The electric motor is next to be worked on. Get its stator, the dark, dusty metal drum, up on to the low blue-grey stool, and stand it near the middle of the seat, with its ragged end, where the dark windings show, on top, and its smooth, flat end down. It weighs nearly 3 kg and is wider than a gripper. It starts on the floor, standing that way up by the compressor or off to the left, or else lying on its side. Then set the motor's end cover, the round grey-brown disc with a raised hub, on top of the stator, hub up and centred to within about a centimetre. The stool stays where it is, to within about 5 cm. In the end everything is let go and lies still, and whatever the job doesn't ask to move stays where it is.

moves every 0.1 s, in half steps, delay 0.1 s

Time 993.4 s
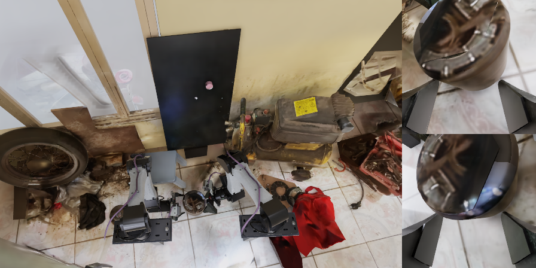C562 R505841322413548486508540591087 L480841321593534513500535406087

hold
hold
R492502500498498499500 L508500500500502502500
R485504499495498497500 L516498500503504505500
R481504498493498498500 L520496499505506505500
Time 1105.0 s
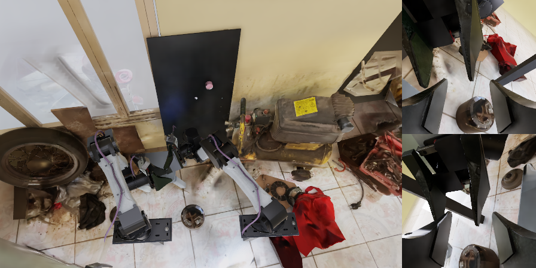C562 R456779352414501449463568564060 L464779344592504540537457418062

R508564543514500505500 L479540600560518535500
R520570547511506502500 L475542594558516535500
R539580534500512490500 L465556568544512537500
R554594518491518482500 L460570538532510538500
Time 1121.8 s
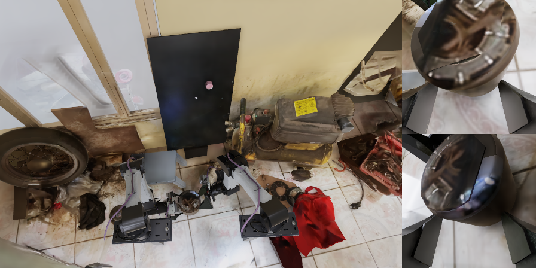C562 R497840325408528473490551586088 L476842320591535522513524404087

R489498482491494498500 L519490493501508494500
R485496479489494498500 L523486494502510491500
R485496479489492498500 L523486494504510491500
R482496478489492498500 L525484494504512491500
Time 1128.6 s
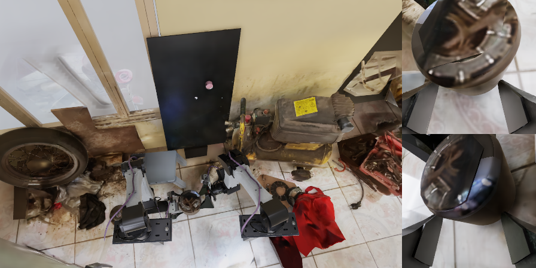C562 R498840326408529474492551586086 L476842321592535520512522403087

L503498497
hold
hold
hold
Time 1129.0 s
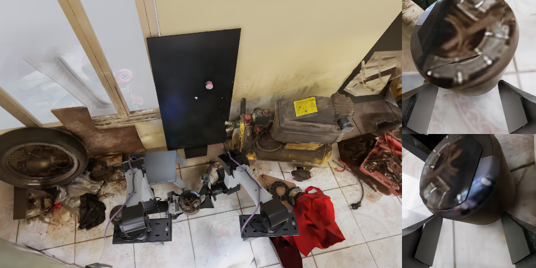C562 R498840326408530474492551586086 L477842320592535519512522403087

hold
R497500497 L504498499501502498500
R493500496 L510498498
R488496495496498501500 L512494499503504495500
R486494495497496503500 L516492498505506495500
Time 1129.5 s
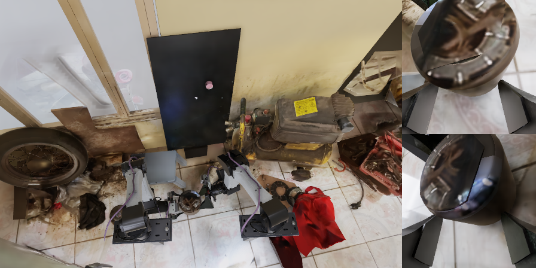C562 R498840325408530474492551586087 L477842321592535520512523403087

R484492494495494503500 L518488498506506492500
R481490490495492503500 L522486499508508490500
R479488489493492504500 L524484498509508487500
R476488487493490504500 L525482500509510487500
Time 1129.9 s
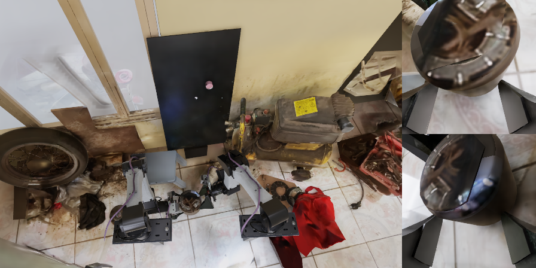C562 R498840325408530474492551586087 L477842321592535520512523403087

R477488489493490504492 L525482500509510487492
R477488489493490506492 L524482498509510487492
R477488489493490504492 L524482498509510487492
R477486489491492504484 L525482500509510487490
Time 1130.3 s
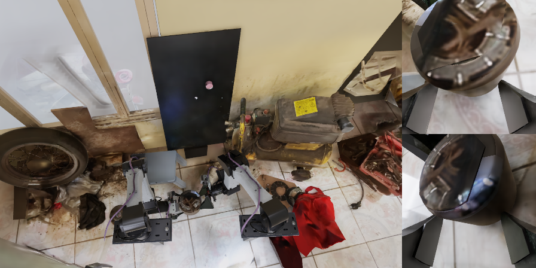C562 R498840325408530474492550586085 L477842321592535520512523403087

R476486487491492504492 L524482498509510486490
R476486487491492504484 L524482498509510487490
R478482487489490505484 L524482498509510487490
R479480489489490505484 L525482500509510486490
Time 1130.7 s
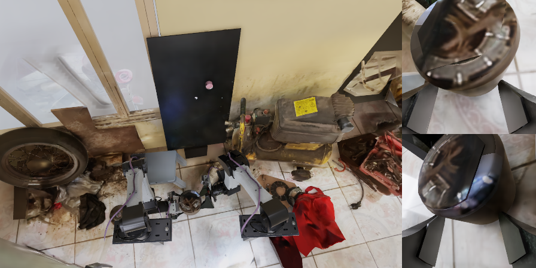C562 R499841325408530475492549587077 L477842321591535520512523403086

R500500500500500500484 L500500500500500500490
R500500500500500500490 L500500500500500500484
R497496503503498503495 L502500500500500500492
R495492503503498505500 L500496500502502500484
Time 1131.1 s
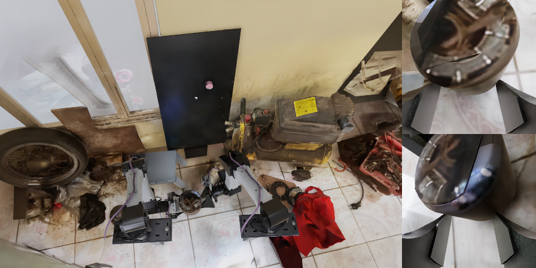C562 R500842325409533476495550586061 L476842320591536520513522403078

R493490504503496505500 L502496501503504497484
R493490504503496505500 L502496501503504497492
R493488504501496506500 L503494503503504497489
R493488504502496508500 L505494503503506497491
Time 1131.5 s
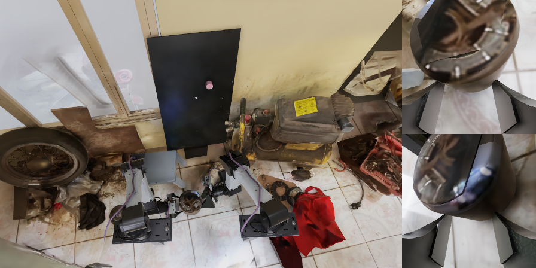C562 R501843325409533476496550586060 L476842320591537521514522403070

R493488504502496508500 L505494503503506497492
R493488504501496506500 L505494503503506497492
R493488504501496506500 L505494503503506497490
R493488504501496506527 L505494503503506497520
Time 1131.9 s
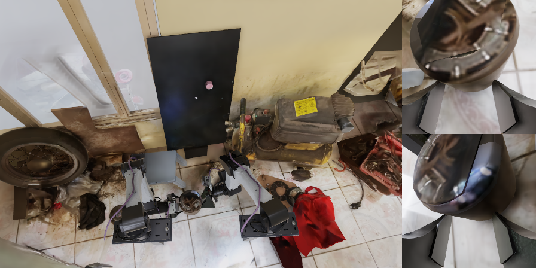C562 R501843325409533476496550587060 L476842320591537521514522403068

R492488502501498506527 L505494503503506495521
R493492504501498504516 L505494503501504498516
R498496507 L500498508
R498498507 L498498509
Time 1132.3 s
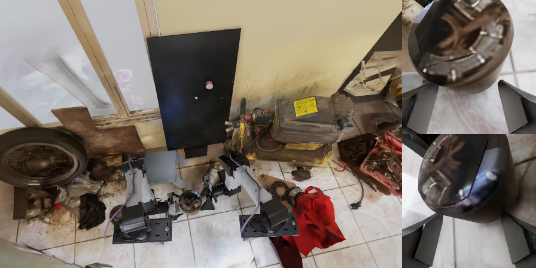C562 R500842324408531475493549587086 L477842319592535520512523403087

R498498507 L498498509
R498498507 L498498509
R498496507 L500500508
R498494507498502500500 L499500506500502498500
R498492507496500501500 L499500506
R496490507494500501500 L501500504
R496490507
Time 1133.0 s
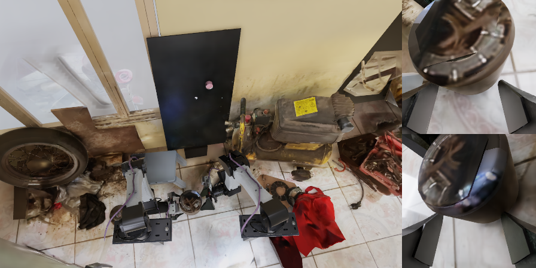C562 R500842324408531475493549587086 L477842320592534519511523403087

R496490509
R496490509
R496490509
R496490509
R496490509
R496490509
